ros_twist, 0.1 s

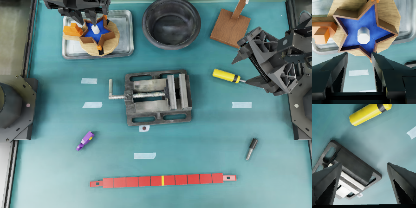R 69 -204 138, 10 32 -94, -74 -60 -28, 53. L 224 199 124, -2 2 -100, -12 -99 -1, 30. Camera -139 0 674, 23 2 -97, 0 -100 -2

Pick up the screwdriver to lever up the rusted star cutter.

right_twist: {linear: {x: 0.038, y: -0.009, z: -0.099}, angular: {x: -0.80, y: 0.43, z: -1.34}}
right_gripper: {position: 0.047}
left_twist: {linear: {x: 0.004, y: -0.001, z: 0.002}, angular: {x: -0.02, y: -0.02, z: -0.03}}
left_gripper: {position: 0.030}
